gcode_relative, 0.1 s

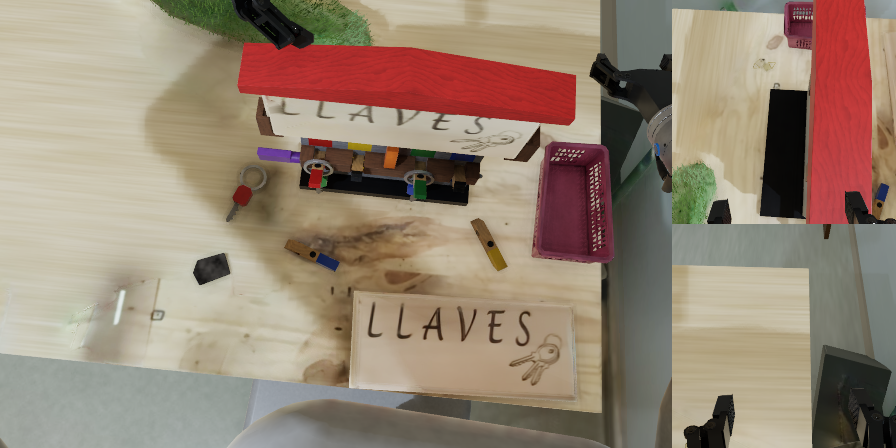R 578 -238 173, 83 9 -56, 13 -99 3, 72. L 470 144 354, 12 -65 -75, -98 -19 0, 72. Camera 130 53 841, 27 5 -96, 17 -99 0

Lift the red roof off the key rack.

T2 G91 G1 X-6.7 Y-14.8 Z-2.8 A0.3 B0.2 C-1.6 S72.4
